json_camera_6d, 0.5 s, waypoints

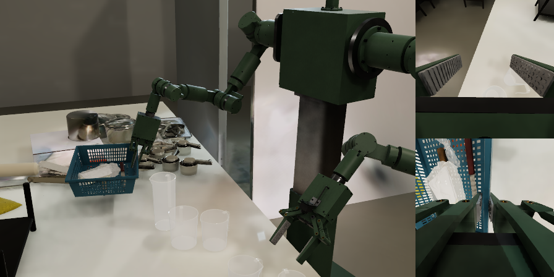R -296 104 1779, -32 91 28, 93 25 25, 11. L 186 277 1059, -62 77 -14, -53 -28 80, 85. Base. Camera 862, 0 -94 -34
{"right": {"position": [-0.296, 0.104, 1.779], "rotation": [-0.162, -0.342, 0.926, 0.935, 0.247, 0.255], "gripper": 0.011}, "left": {"position": [0.186, 0.277, 1.059], "rotation": [-0.577, -0.570, -0.585, -0.533, -0.280, 0.799], "gripper": 0.085}, "base": [0.000, 0.000, 0.000]}

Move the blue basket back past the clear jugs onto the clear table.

{"right": {"position": [-0.305, 0.130, 1.747], "rotation": [-0.163, -0.342, 0.925, 0.935, 0.246, 0.256], "gripper": 0.000}, "left": {"position": [0.186, 0.277, 1.059], "rotation": [-0.578, -0.570, -0.584, -0.533, -0.279, 0.799], "gripper": 0.085}, "base": [0.000, 0.000, 0.001]}
